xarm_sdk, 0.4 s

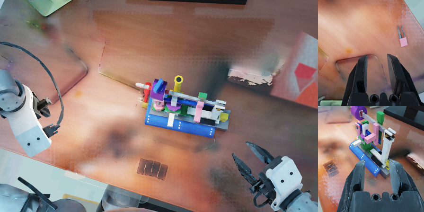R 225 -134 185, 55 76 -34, 81 -59 0, 33. L 192 293 125, -5 -17 -98, -73 68 -8, 27. Camera 97 3 961, 22 6 -97, 26 -96 0
right.set_servo_cartesian([225.1, -133.7, 184.6, 179.3, -69.9, 54.6])
right.set_gripper_position(336)
left.set_servo_cartesian([191.6, 292.7, 124.8, -175.3, -8.9, -133.4])
left.set_gripper_position(278)

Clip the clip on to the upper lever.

right.set_servo_cartesian([225.2, -133.8, 184.6, 179.4, -69.9, 54.4])
right.set_gripper_position(345)
left.set_servo_cartesian([160.5, 361.6, 54.0, -180.6, -15.2, -114.5])
left.set_gripper_position(281)
